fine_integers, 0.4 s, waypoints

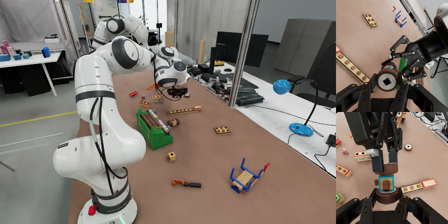R 506 62 165, 21 55 -81, 94 -34 1, 52. L 524 113 204, -22 -78 -59, -66 -32 68, 52. Camera 53 -936 716, 30 79 -53, 93 -36 0
50570,6226,16508,-22060,-15563,-7265,5159,52389,11284,20399,20051,-9151,1675,5166

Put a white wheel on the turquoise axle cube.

50354,7845,17936,-21752,-15509,-7561,1108,51001,10459,19809,19768,-9119,1034,1189
